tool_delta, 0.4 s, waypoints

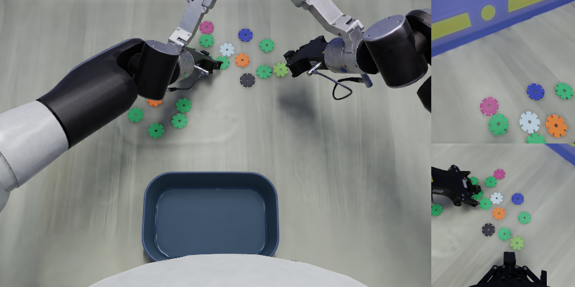R 142 738 404, -40 81 43, 73 1 68, 0. L -24 843 464, 30 78 55, 88 0 -47, 0. Camera 860, 0 95 30, 100 0 0

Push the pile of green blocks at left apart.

R507490471502501496500 L496484499500500500500
